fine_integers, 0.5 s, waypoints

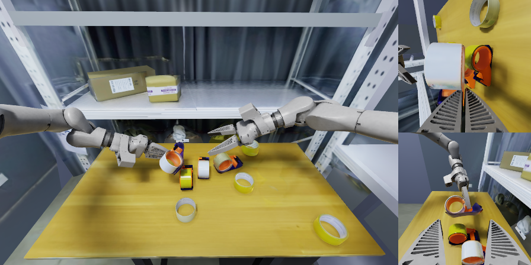R 555 -18 243, 6 88 -46, 100 -4 4, 104. L 584 166 147, 24 -82 -52, 2 54 -84, 4. Base. Camera 51 28 649, 82 0 -58, 1 -100 0
55487,-1820,24295,-15863,-15557,-10019,10421,58425,16554,14713,-1468,25550,-14075,394,0,0,0

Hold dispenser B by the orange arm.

55487,-1823,24279,-15863,-15557,-10008,10569,58654,16337,15042,-1476,25462,-14135,0,0,0,1
